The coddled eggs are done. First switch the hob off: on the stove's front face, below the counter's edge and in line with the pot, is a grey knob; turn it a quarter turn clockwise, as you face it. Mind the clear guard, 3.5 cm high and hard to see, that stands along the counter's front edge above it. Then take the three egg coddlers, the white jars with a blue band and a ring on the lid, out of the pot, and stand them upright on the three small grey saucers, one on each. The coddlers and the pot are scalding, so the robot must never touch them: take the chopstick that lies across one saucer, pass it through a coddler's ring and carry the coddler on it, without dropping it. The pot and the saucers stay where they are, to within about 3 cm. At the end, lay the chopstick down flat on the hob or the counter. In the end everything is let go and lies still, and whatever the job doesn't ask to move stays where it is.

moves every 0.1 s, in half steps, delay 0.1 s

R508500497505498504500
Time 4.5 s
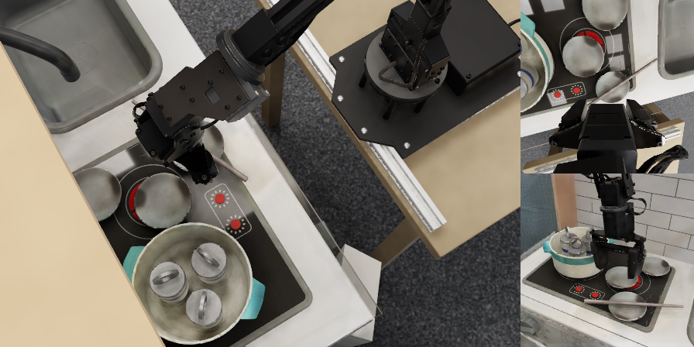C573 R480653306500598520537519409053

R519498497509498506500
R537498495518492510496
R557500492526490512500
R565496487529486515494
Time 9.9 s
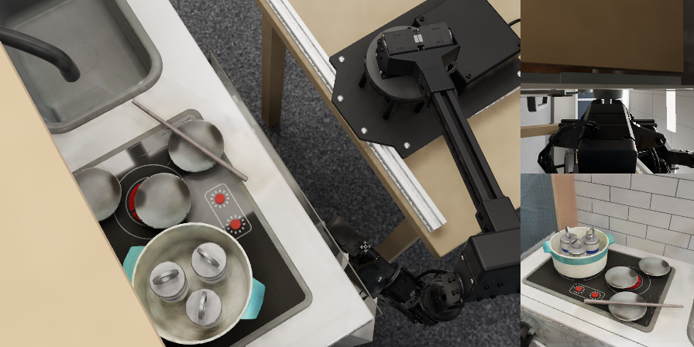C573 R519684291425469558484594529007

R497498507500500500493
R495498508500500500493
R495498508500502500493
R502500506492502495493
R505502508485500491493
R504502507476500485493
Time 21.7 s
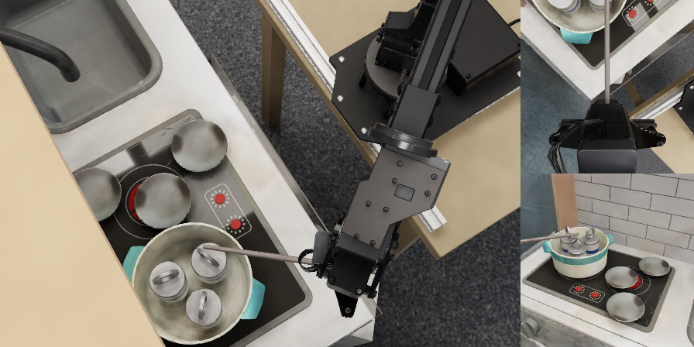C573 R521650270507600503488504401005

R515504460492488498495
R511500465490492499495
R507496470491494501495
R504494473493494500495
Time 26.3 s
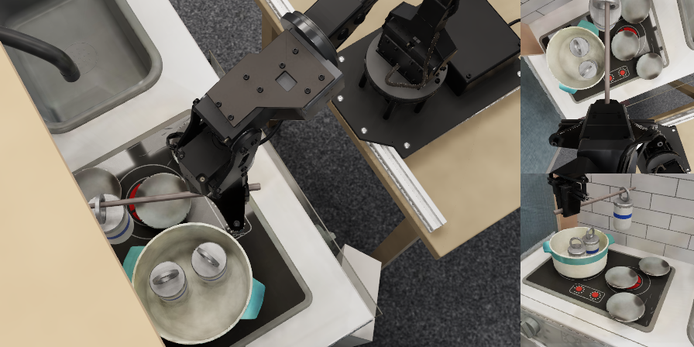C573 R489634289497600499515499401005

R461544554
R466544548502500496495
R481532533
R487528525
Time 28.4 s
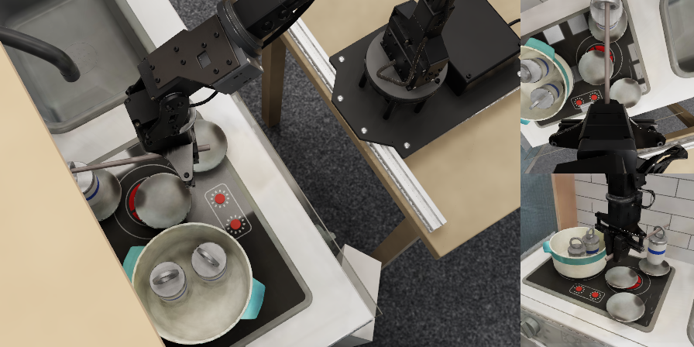C573 R478650302498600499520499402005

hold
hold
hold
hold
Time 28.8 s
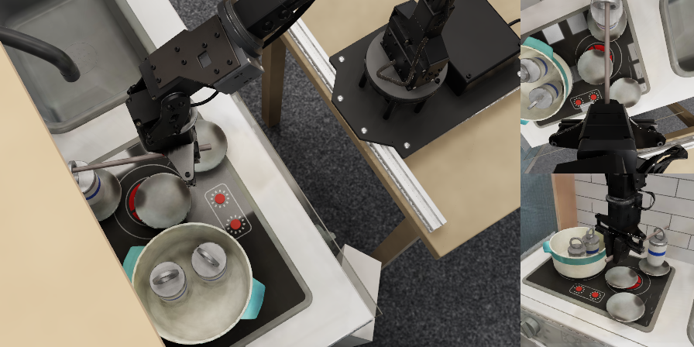C573 R478650302498600499520499402005

R500506500
R500510500
R501516502
R501518502
R501510502
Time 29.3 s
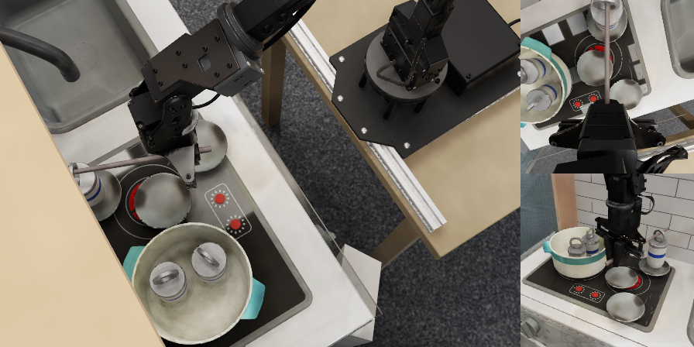C573 R478653302498600499520499402005

R501508502
R500512500
R501516502
R501516502
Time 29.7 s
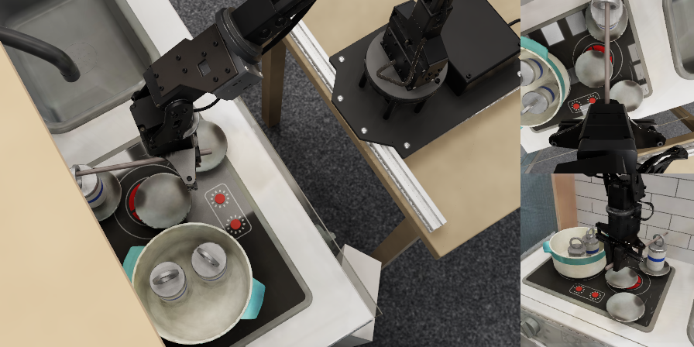C573 R478655302497600498520499402005

R503514501
R503510501
R503504501
R503504501
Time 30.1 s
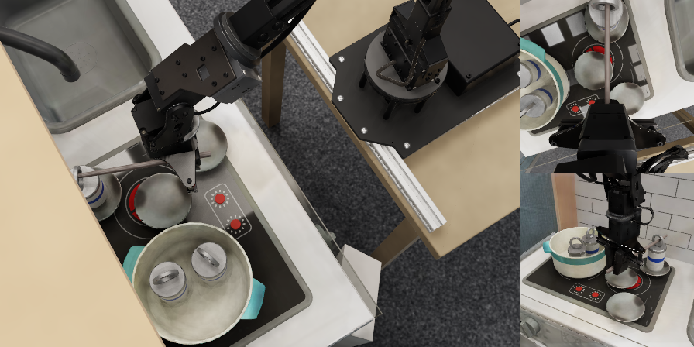C573 R478656302497600498520499402005

R503504501
R503504501
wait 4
R515496498
R528494496499500503495
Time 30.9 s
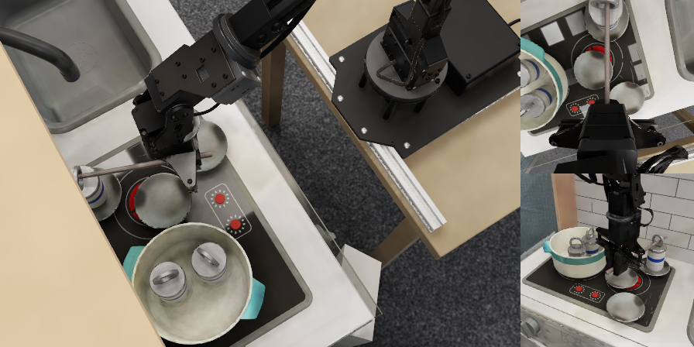C573 R479657302499600499520499402005

R550494501
R567494505
R542494502
R542492502500488500495
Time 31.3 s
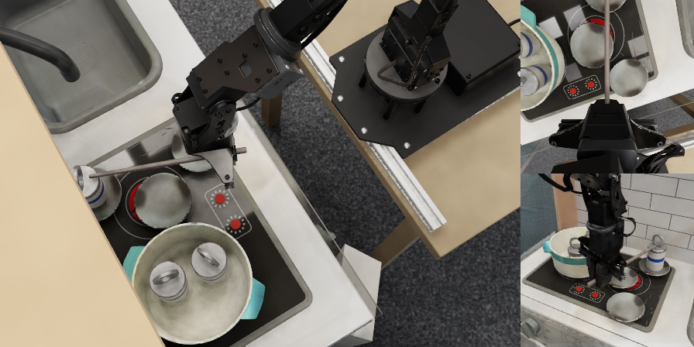C573 R489657304499600499520499402005

R560492505502480496495
R569492504502478496495
R569492501502474496495
R572490501502470496495
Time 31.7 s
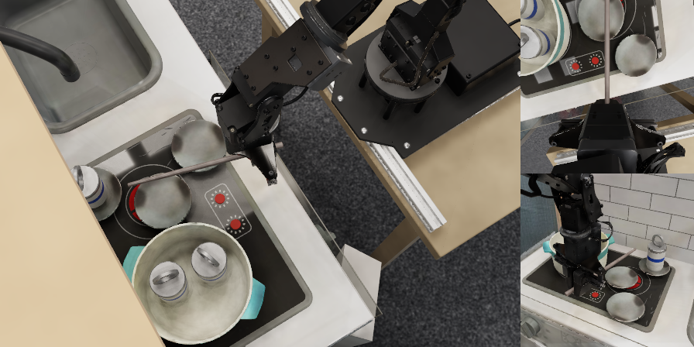C573 R501656304502600501532500405005

R561490499501474497495
R556492498499478498495
R556492498501480497495
R549492499502482499495
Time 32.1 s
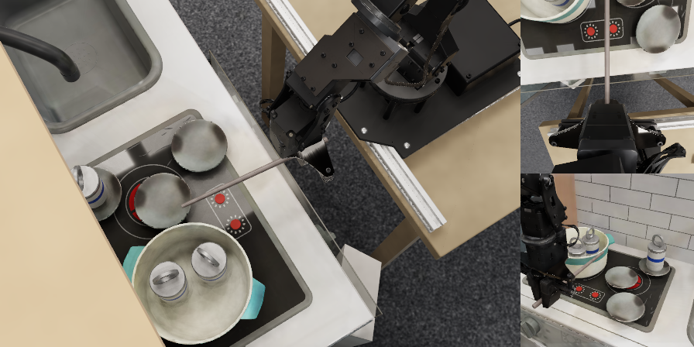C573 R513655304504600503547500412005

R537494498500486500495
R524492489501478497495
R513488482500472496495
R506490484499478498495
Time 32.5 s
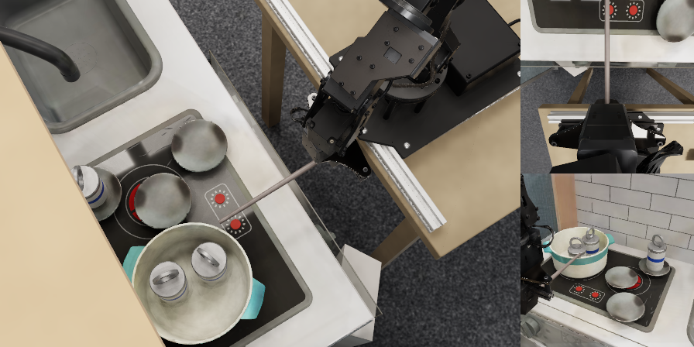C573 R519655304506600504559500419005

R495494489498490501495
R486492490498494504495
R482492490
R479492490498496504495
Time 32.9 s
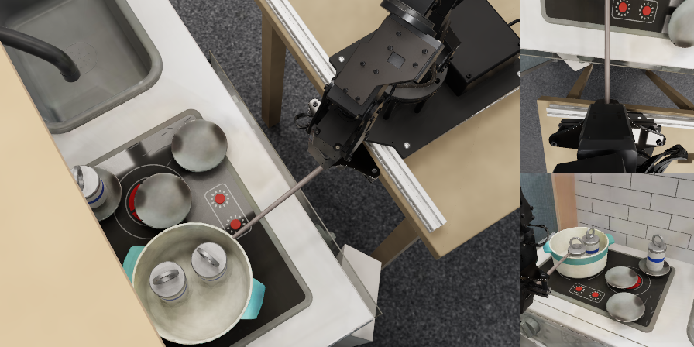C573 R519655303506600505564500423005

R477494491
R480494491
R486494493
R490492495
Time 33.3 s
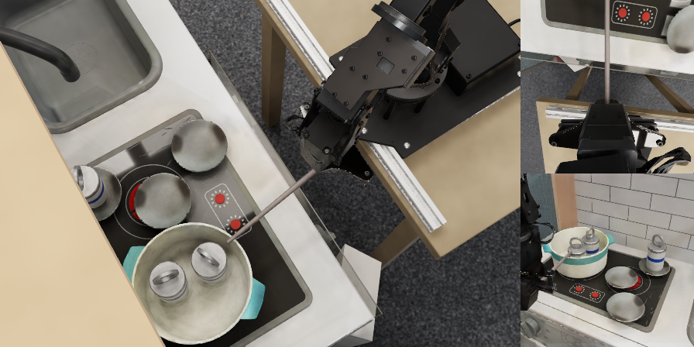C573 R517655302507600506564500423005

R488492493496498505495
R490492492498498504495
R491492494
R493496497
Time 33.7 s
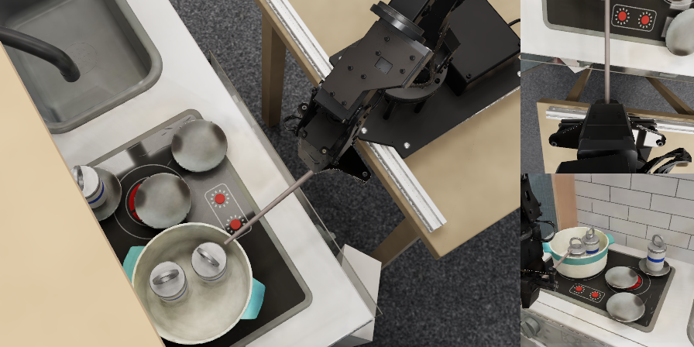C573 R516654301506600504564499423005

R496498498
hold
hold
hold
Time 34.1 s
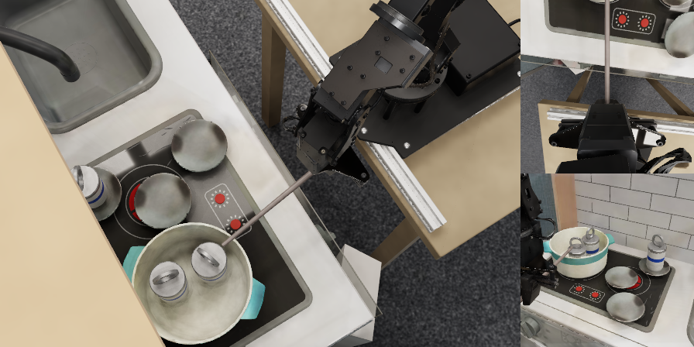C573 R516654301506600504564499424005

hold
R491502494
R482504487
R469506477
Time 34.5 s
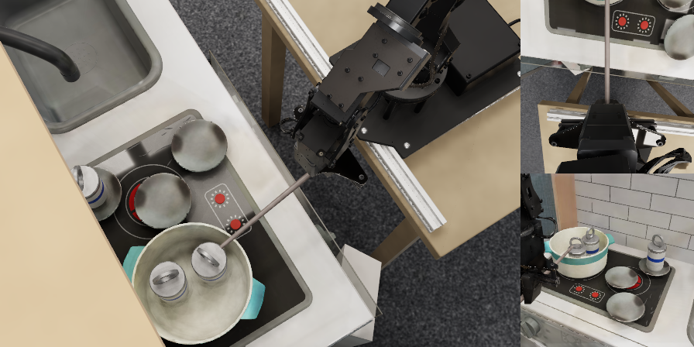C573 R514654300506600504565500424005

R459506469
R467504474500500500495
R478504483
R495498496496500505495
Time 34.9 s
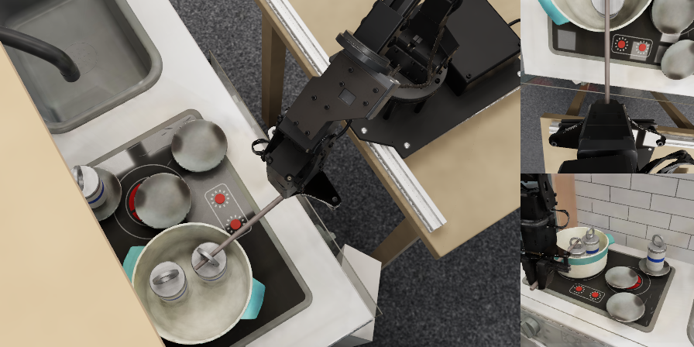C573 R508655295505600504565499424005

R508492502494500509495
R503464508493496512495
R493438512490490514495
R489420516490486506495
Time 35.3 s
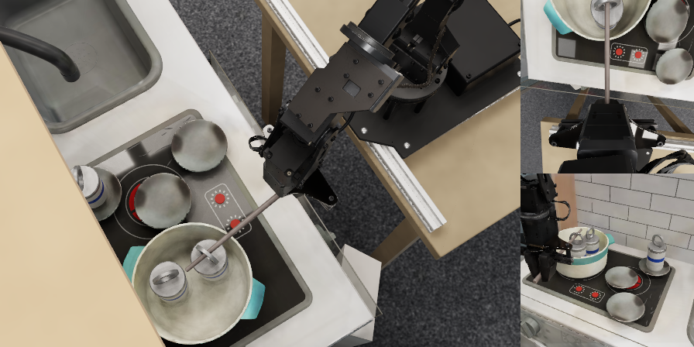C573 R508650296500600500568500427005

R486410516492482503495
R480430532492484503495
R477454553494484502495
R485472547496494500495
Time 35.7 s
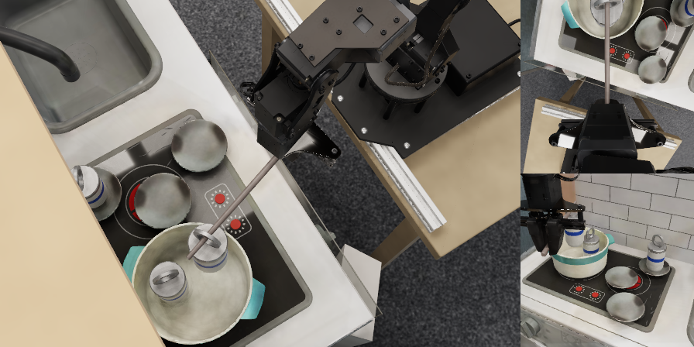C573 R503637303499600499580500440005

R489488550494496499495
R488502560496490498495
R490508566498494497495
R490514566497494495495
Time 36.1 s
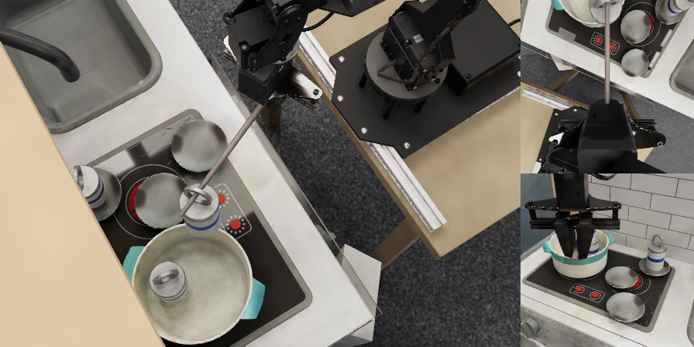C573 R498635314497600498585501448005

R484520565495494496495
R482522561496494498495
R484530560496494498495
R487536558495492496495
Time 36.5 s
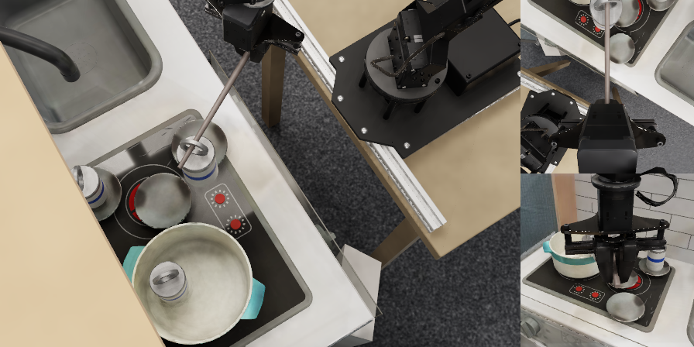C573 R494637327497600498591502458005

R490536551495494496495
R495526529495500496495
R499526517495500496495
R497530514494496499495
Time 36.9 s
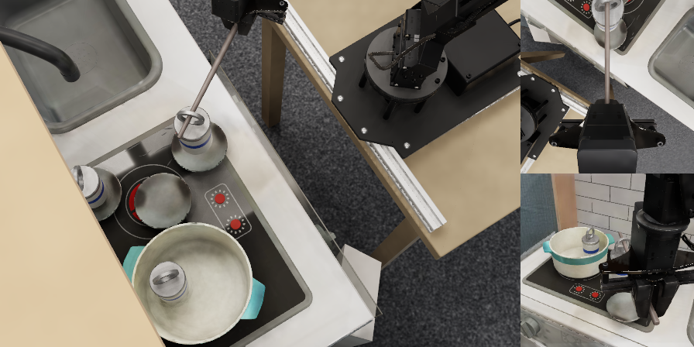C573 R491642336498600498593501463005

R499530513493496497495
R500526507495498496495
R500522504495500496495
R502520503496498498495
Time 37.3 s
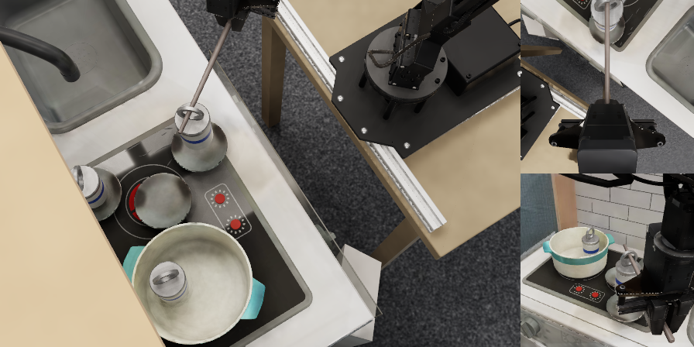C573 R490646339499600498594501467005

R504514500
R505516497495500496495
R503518498
R503520498494500499495
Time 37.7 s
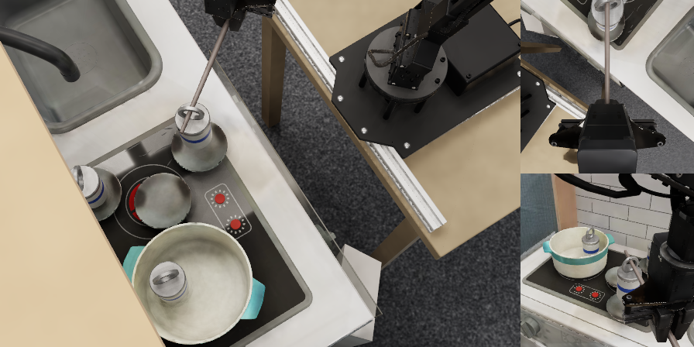C573 R489648340499600498595500469005

R504518495
R507512493
R507508493
R507506493
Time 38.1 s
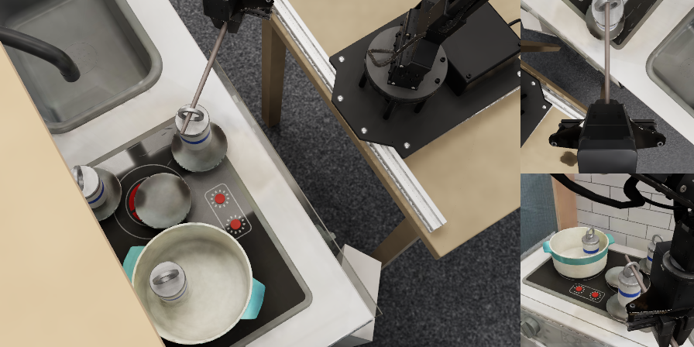C573 R489650340499600497595501470005

R507506493
R507506493
R507506493
R504504495
R503502498
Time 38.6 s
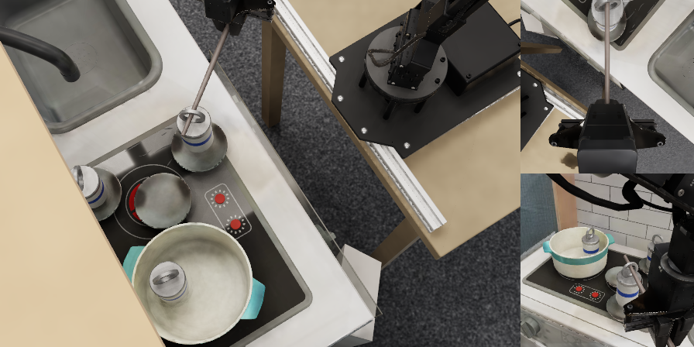C573 R489650340499600496595499469005

hold
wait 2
R499508498
R499514498
R502516499
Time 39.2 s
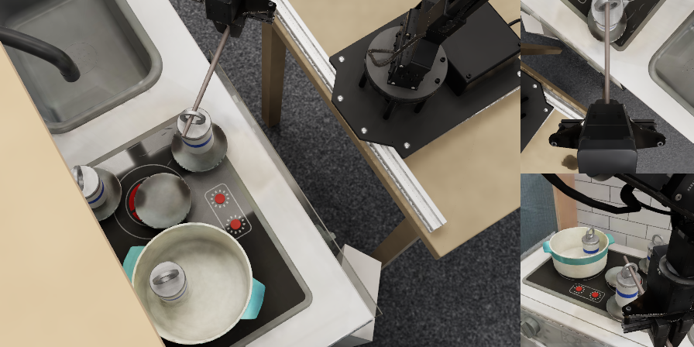C573 R489651340499600495595500469005

R503518498
R501512497
R501510497
R499512498
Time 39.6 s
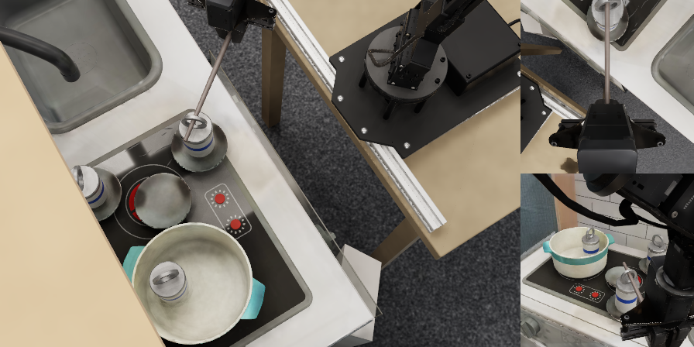C573 R489654340499600495595500468005

R502516499
R502516499
R503514498
R503510498
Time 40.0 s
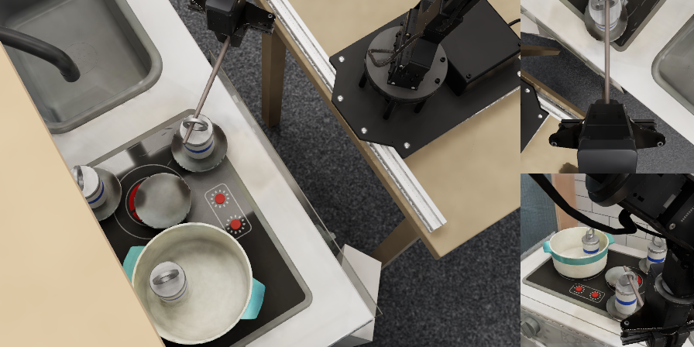C573 R489656340498600495595500468005

R502504499
hold
hold
R505500511500498500495
R511496524499500503495
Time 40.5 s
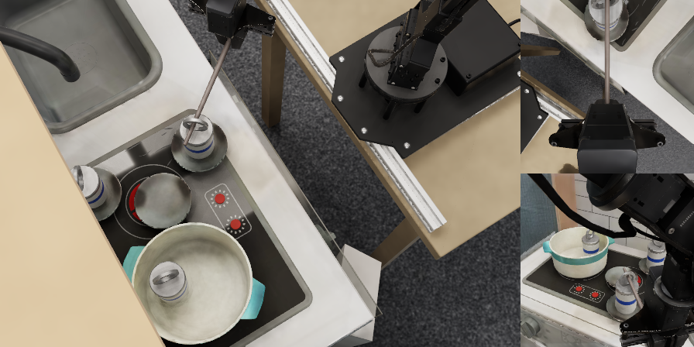C573 R489657340498600495595500470005

R517492549
R520488565
R514492548503504501495
R495462508506494498495
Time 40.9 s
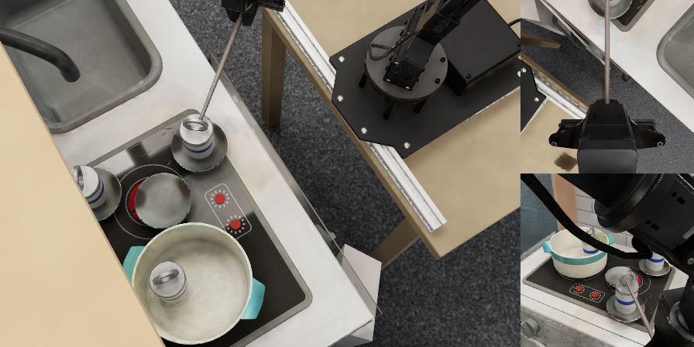C573 R493657349499600494595500468005

R482432479508480497495
R462436463511476502495
R454456451512478504495
R461470447510478501495
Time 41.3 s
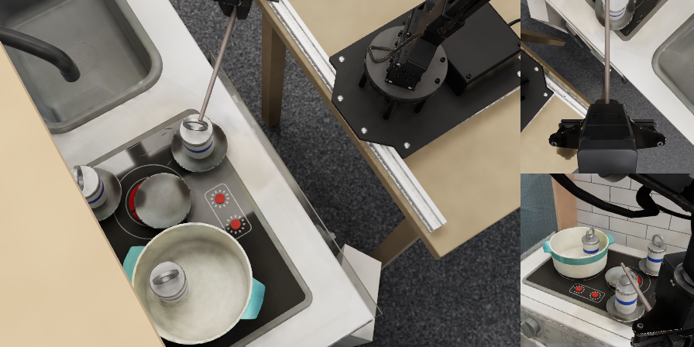C573 R489648342501600497598498479005

R460480445507478500495
R456486443507480500495
R455492441509480499495
R455498441508480502495
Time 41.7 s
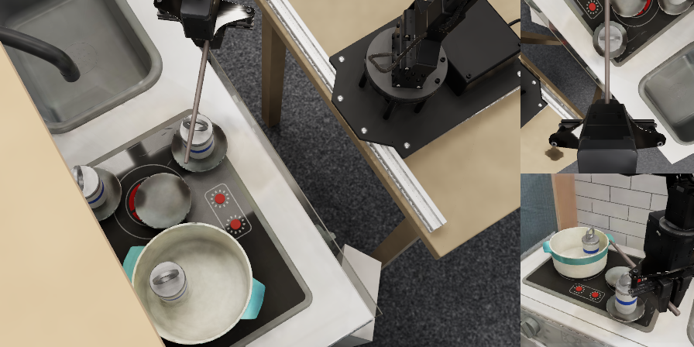C573 R482646330501600500600499491005

R455502441508480505495
R455504444508480505495
R466500462506486506495
R471508469505490504495
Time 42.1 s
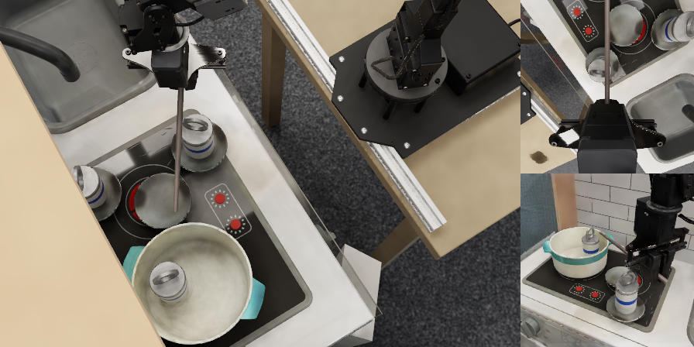C573 R476648319502600503600498503005

R473512472505490504495
R473514472505488504495
R478510476505490504495
R478506481505494504495
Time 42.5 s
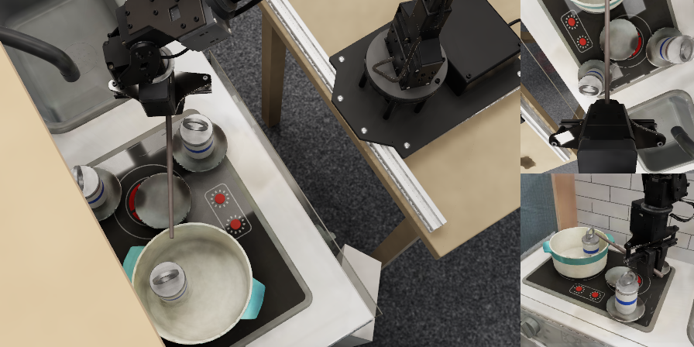C573 R472651314502600504600498509005

R481502486505494504495
R485498491503496505495
R484500494503496505495
R484502494503496505495
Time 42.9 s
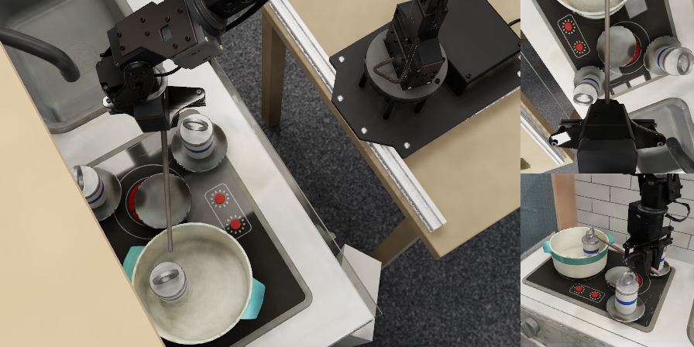C573 R471652312502600505599498511005

R486504493505496504495
R485502491503496505495
R485502491503496505495
R486498497
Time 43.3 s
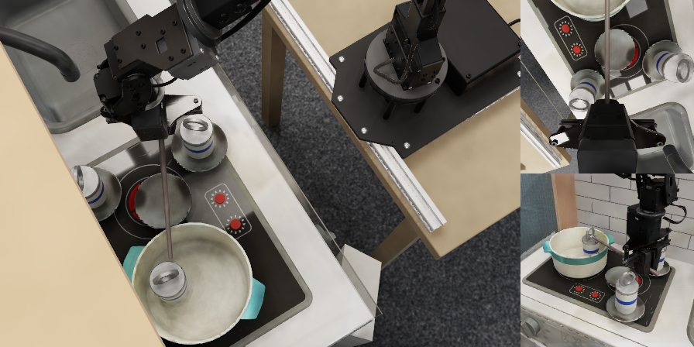C573 R470655311502600506599498513005

R487494499
R488492500
R488492500
R490492499
R488492500
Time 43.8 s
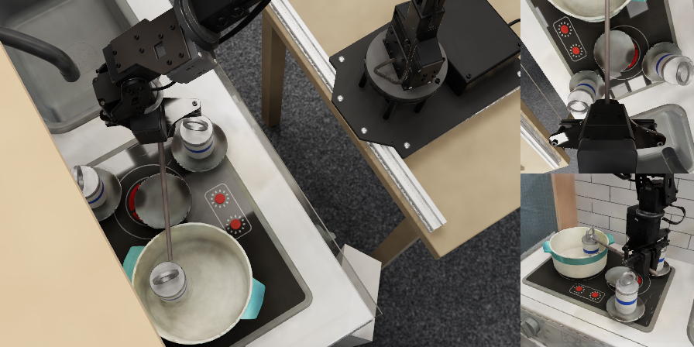C573 R470654310501600506599498513005

R493496500
R497498499
hold
hold
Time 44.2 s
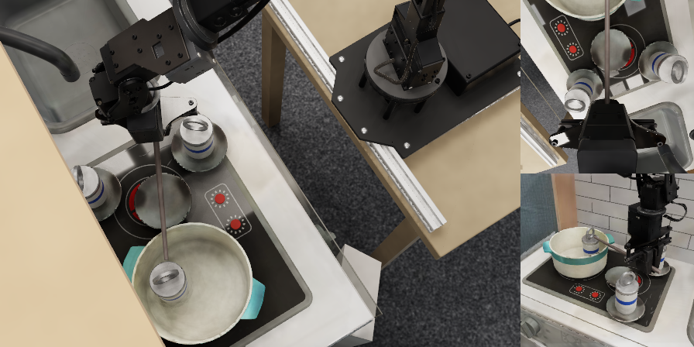C573 R469654310500600507599499514005

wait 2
R501500487497502499495
R503502475494502499495
R509504459497502495495
R515504450500502493495
R513504454
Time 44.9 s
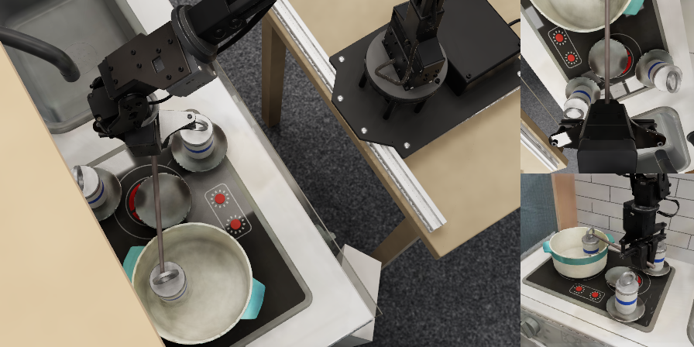C573 R469654304499600507599500512005

R511502465
R505492485492500498495
R502484499487500499495
R503468505482502497495
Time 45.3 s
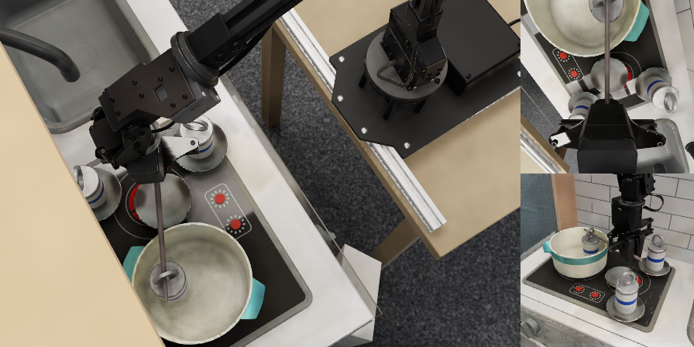C573 R470655299501600504599499514005

R506456501479502497495
R504432507486508500495
R505416508497512502495
R503428527498512504495
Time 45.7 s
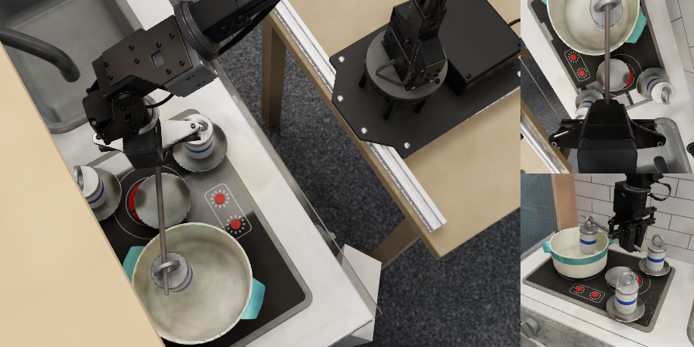C573 R471644301504600498599497511005

R501446547496508505495
R503476567497508499495
R505494575498508497495
R507504571500510496495
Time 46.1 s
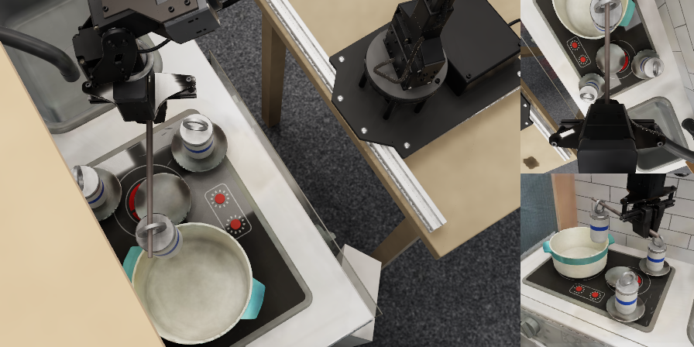C573 R469637311501600497600500506005

R507518562496512498495
R507532552496510498495
R506530539494510499495
R507532522495510496495
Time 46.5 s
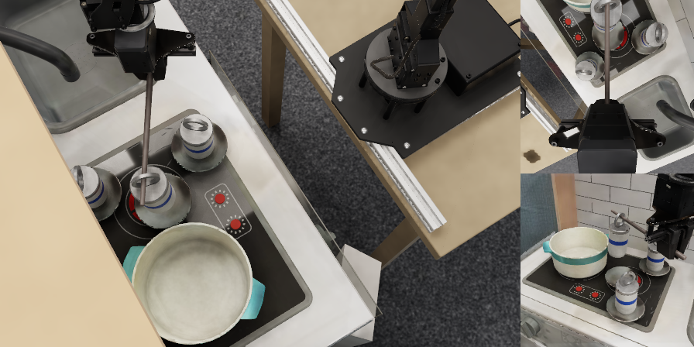C573 R470641322500600497600500501005

R510536508495508496495
R513532501495506496495
R514528500497506495495
R512524500495506496495
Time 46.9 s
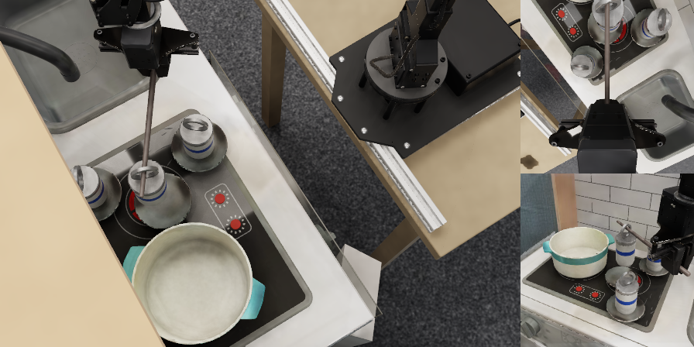C573 R470645324499600496600500498005

R510520501495506496495
R512518500495506496495
R511518498496504498495
R511520498498504497495
